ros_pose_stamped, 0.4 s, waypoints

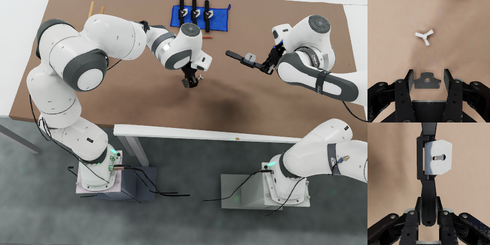R 365 -277 150, 18 20 -96, 93 -37 10, 24. L 355 35 13, -2 -1 -100, -90 -43 2, 53. Camera -299 25 1114, 37 2 -93, 7 -100 1
right_pose: {position: {x: 0.3647, y: -0.2771, z: 0.1504}, orientation: {x: -0.816, y: -0.562, z: -0.132, w: 0.031}}
right_gripper: {position: 0.0237}
left_pose: {position: {x: 0.3549, y: 0.0349, z: 0.0135}, orientation: {x: 0.844, y: -0.536, z: -0.004, w: 0.009}}
left_gripper: {position: 0.0533}

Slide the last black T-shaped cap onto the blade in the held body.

right_pose: {position: {x: 0.3648, y: -0.2773, z: 0.1504}, orientation: {x: -0.816, y: -0.562, z: -0.132, w: 0.031}}
right_gripper: {position: 0.0000}
left_pose: {position: {x: 0.3566, y: 0.0376, z: 0.0127}, orientation: {x: 0.843, y: -0.537, z: 0.003, w: 0.001}}
